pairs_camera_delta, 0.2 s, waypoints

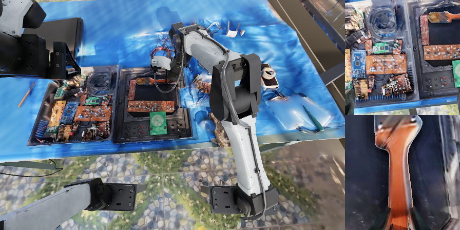R -23 -158 651, -41 37 83, 2 -91 41, 18. L -265 -102 319, 1 -4 100, 100 3 -1, 98. Camera 547, -1 -42 -91

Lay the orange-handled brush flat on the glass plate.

R: position x=+0 y=-1 z=-3 rotation rx=-0.1 ry=+0.0 rz=+0.0 grip=-18 | L: rotation rx=-0.1 ry=+0.0 rz=+0.0 grip=+1
